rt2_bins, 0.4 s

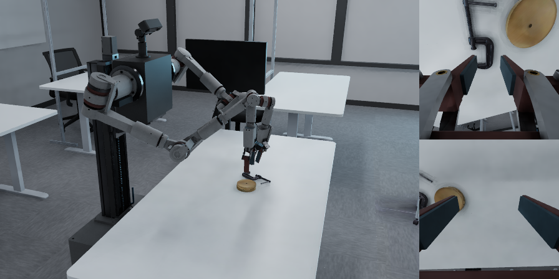R 565 -139 161, 1 -1 -100, 0 -100 1, 78. L 535 79 104, -23 10 -97, -50 -87 3, 35. Camera 954 -1671 865, -33 88 -34, 94 35 0

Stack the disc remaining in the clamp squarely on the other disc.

0 128 128 128 128 128 128 1 129 128 131 128 128 128 139
